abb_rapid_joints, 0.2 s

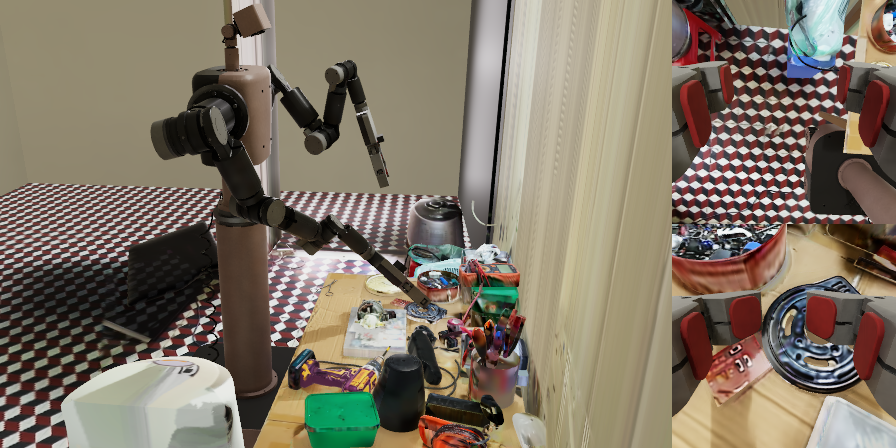R joints -75 115 -145 29 -54 -29 -108, 571 -12 20, 63 30 -71, 44 -90 0, 22. L joints -128 -95 112 -127 -5 147 -27, 431 413 288, 32 -1 -95, -1 -100 0, 106. Camera 484 -1778 915, -10 93 -34, 99 10 0
T_ROB_R: MoveAbsJ [-75.0,115.4,-145.0,29.1,-54.3,-29.4,-107.5], vmax, fine, tool0;
T_ROB_R: g_MoveTo 21.7;
T_ROB_L: MoveAbsJ [-127.8,-95.4,111.6,-127.2,-4.6,146.6,-27.5], vmax, fine, tool0;
T_ROB_L: g_MoveTo 106.0;

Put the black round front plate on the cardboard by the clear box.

T_ROB_R: MoveAbsJ [-74.6,115.6,-145.0,28.5,-54.7,-29.1,-107.1], vmax, fine, tool0;
T_ROB_R: g_MoveTo 21.4;
